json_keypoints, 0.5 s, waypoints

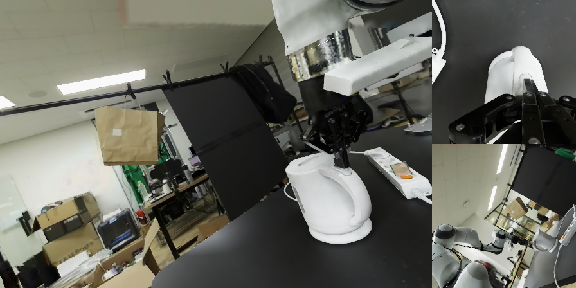R 546 199 186, 24 -6 -97, 28 96 1, 0. Camera 312 515 318, 93 -38 -1, -35 -84 -42
{"arm": {"points": [517.0, 207.3, 302.1, 542.7, 189.9, 185.7, 548.4, 209.1, 185.8]}}

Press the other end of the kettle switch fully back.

{"arm": {"points": [517.6, 207.5, 296.2, 542.8, 188.8, 179.9, 548.4, 208.0, 179.8]}}
